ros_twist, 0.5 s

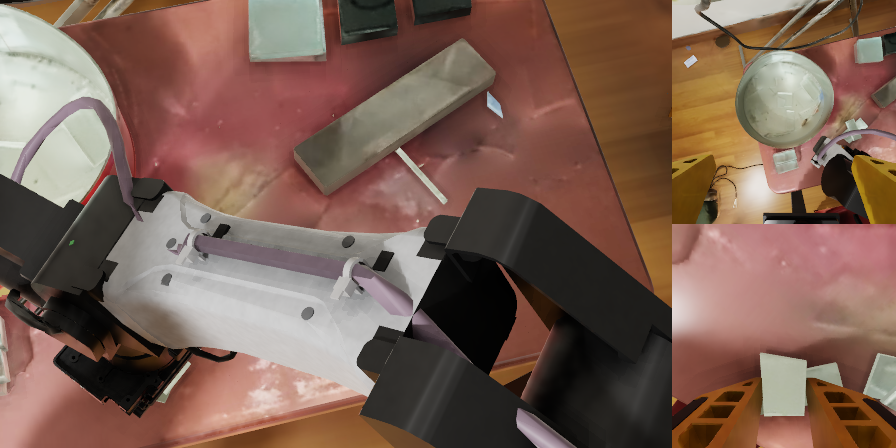R 195 134 15, 8 10 -99, 81 -59 0, 28. L 274 271 308, 47 0 -88, 0 -100 0, 94. Camera 0 0 701, 40 -1 -91, 0 -100 1

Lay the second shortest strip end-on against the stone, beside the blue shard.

right_twist: {linear: {x: 0.022, y: -0.015, z: 0.123}, angular: {x: 0.09, y: -0.06, z: -0.05}}
right_gripper: {position: 0.022}
left_twist: {linear: {x: 0.000, y: 0.000, z: 0.000}, angular: {x: 0.00, y: 0.00, z: 0.00}}
left_gripper: {position: 0.094}
